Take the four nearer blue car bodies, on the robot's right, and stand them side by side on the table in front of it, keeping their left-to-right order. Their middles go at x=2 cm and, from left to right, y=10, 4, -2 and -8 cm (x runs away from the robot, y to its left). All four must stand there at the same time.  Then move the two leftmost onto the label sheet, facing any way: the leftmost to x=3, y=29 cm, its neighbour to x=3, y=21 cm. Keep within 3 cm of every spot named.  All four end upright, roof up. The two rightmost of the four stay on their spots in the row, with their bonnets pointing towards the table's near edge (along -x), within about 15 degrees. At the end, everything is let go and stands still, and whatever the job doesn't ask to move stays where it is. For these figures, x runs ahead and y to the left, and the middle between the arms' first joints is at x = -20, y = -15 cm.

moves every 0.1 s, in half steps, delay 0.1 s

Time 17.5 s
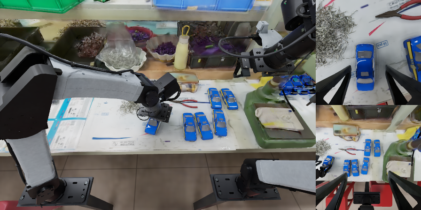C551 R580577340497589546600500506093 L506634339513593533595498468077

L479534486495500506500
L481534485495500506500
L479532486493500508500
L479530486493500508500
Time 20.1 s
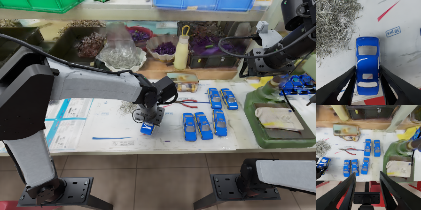C551 R580577340497589546600500506055 L499634334505596528595505469052

L433448502507492489490
L415470498504490495490
R481520495 L412482495502488496490
R460540491502500499500 L416484497504488495490
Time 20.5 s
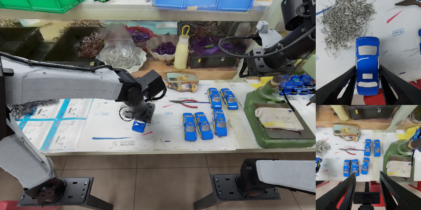C551 R579578340497589546600500506055 L489628333506595530596503474052

R449556486502504499500 L418480498505488494490
R452558484503510498500 L418480498505488494490
R458558485503514498500 L419482497505488494490
R461556485505516496500 L419486497505488494490
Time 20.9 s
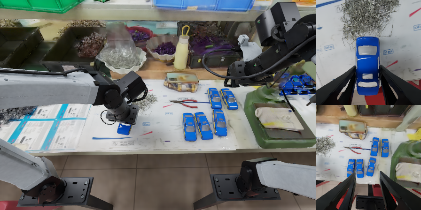C551 R569587338493588548599502511055 L474627330503595531598503482052

R462556487505516496500 L419486494504488495490
R463556488506518495500 L419488494504488495490
R464556490508518497500 L420488491504490495490
R463556491508518497500 L417492488502490496490
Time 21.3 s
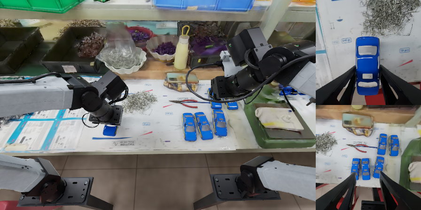C551 R558597335494586550599502510055 L460627329501594533600502491052

R463556491508518497500 L418494485499492496490
R464556493509518495500 L419494484499494496490
R465560494508520494500 L422500485499496496490
R465562494507520492500 L425504485500500497490
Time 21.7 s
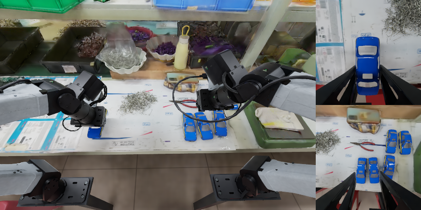C551 R548606332494584554600502508055 L445626326498594533600502501052

R472562496505518494500 L441526485500502497490
R482558499506516495500 L460540488500506497490
R494544502505514494500 L479536493499508496490
R501538502505512494500 L493518498499508496490
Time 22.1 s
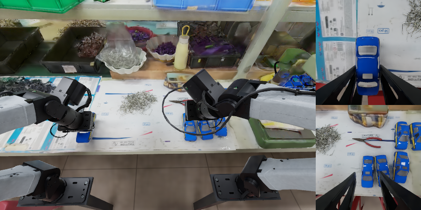C551 R541616331496583555600502505055 L435632324496595532600503505052

R504534505505510494500 L501506504501508494490
R505534504504508492500 L505502506504506495490
R508530504504508492500 L504508505502504496490
R508524504504506492500 L502514503
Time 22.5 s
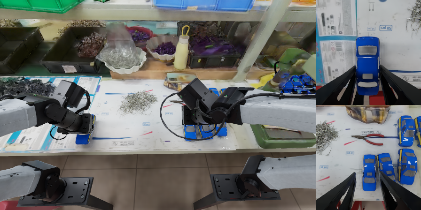C551 R540622330497583556600502502055 L434634324497595532600502503052

R511522504504506492500 L502516503
R511518504504504492500 L504514502
R511520504502504493500 L502514503501504494490
R509520505502504493500 L504514505501504494490
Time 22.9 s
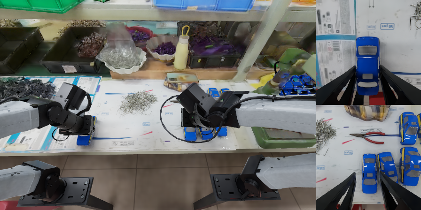C551 R540625330497582557600502501055 L434636324497594533600502503052

R510518503502504493500 L502512503
R510514503501504492500 L502508503
R511508504502504493500 L502502503
R509504505502504493500 L502500503
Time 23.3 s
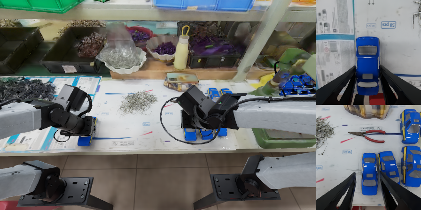C551 R540627330498583556600502501055 L434638324497595533600502503052

R509502505504504495500 L502500503
R509504505502504493500 L502500503
R508502504502504493500
R505502504
